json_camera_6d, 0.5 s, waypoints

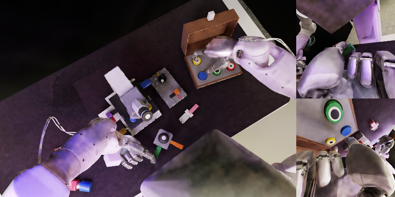R 212 -137 935, -29 35 89, 51 84 -17, 42, tips -59 -68 199, -54 -117 198, -28 -76 100, -9 -79 93, 10 -87 83. L 19 224 839, 79 62 -7, -13 27 95, 20, tips -47 82 195, -47 111 195, -23 75 103, -3 77 97, 16 85 87. Camera 952, 0 -20 -98
{"right": {"position": [0.212, -0.137, 0.935], "rotation": [0.811, -0.403, 0.424, 0.508, 0.845, -0.168], "gripper": 0.042, "thumb": [-0.059, -0.068, 0.199], "index": [-0.054, -0.117, 0.198], "middle": [-0.028, -0.076, 0.100], "ring": [-0.009, -0.079, 0.093], "little": [0.010, -0.087, 0.083]}, "left": {"position": [0.019, 0.224, 0.839], "rotation": [-0.606, 0.739, -0.293, -0.128, 0.274, 0.953], "gripper": 0.020, "thumb": [-0.047, 0.082, 0.195], "index": [-0.047, 0.111, 0.195], "middle": [-0.023, 0.075, 0.103], "ring": [-0.003, 0.077, 0.097], "little": [0.016, 0.085, 0.087]}}

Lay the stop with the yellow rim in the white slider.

{"right": {"position": [0.207, -0.167, 0.942], "rotation": [0.811, -0.492, 0.317, 0.557, 0.814, -0.163], "gripper": 0.044, "thumb": [-0.058, -0.069, 0.199], "index": [-0.053, -0.116, 0.198], "middle": [-0.028, -0.076, 0.100], "ring": [-0.009, -0.079, 0.093], "little": [0.009, -0.087, 0.083]}, "left": {"position": [0.019, 0.224, 0.839], "rotation": [-0.605, 0.740, -0.294, -0.128, 0.273, 0.953], "gripper": 0.005, "thumb": [-0.047, 0.081, 0.195], "index": [-0.047, 0.111, 0.195], "middle": [-0.023, 0.075, 0.103], "ring": [-0.003, 0.077, 0.097], "little": [0.016, 0.085, 0.087]}}
